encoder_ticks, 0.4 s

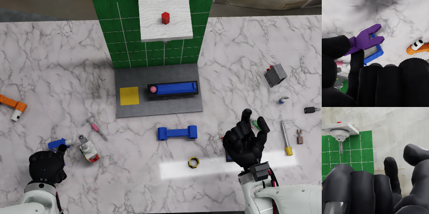R joints -4 -31 -67 -118 -162 -30 75, 395 -270 280, 69 -40 60, -66 -68 32, 20, tips -13 -143 195, -2 -163 187, -30 -137 94, -13 -136 82, 2 -128 80. L joints 37 -14 30 -121 11 56 34, 306 284 64, 7 -20 -98, 94 34 0, 9, tips -24 158 180, -16 163 175, -29 139 85, -18 136 76, 1 130 70. Camera 165 -24 1124, 29 0 -96, -2 -100 0
2006,1690,1288,702,208,1707,2899,20,-13,-143,195,-2,-163,187,-30,-137,94,-13,-136,82,2,-128,80,2471,1885,2390,676,2175,2689,2433,9,-24,158,180,-16,163,175,-29,139,85,-18,136,76,1,130,70

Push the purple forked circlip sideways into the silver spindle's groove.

2075,1734,1229,649,196,1765,2820,22,-12,-143,194,-2,-162,187,-30,-137,94,-13,-136,82,2,-128,80,2427,1982,2419,541,2276,2722,2343,0,-24,158,180,-16,163,175,-29,139,85,-18,136,76,1,130,70
